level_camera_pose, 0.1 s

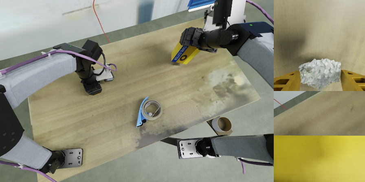R 258 428 364, -3 80 60, 98 12 -12, 83. L -183 574 209, -1 100 -4, 43 -3 -90, 46. Camera 610, 3 95 31, 100 -3 0
R564607341497580560598512488083 L454643302499600496543497410046

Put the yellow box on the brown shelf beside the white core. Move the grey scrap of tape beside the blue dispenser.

R569607332494582557594523477042 L461639301500600500546500411000
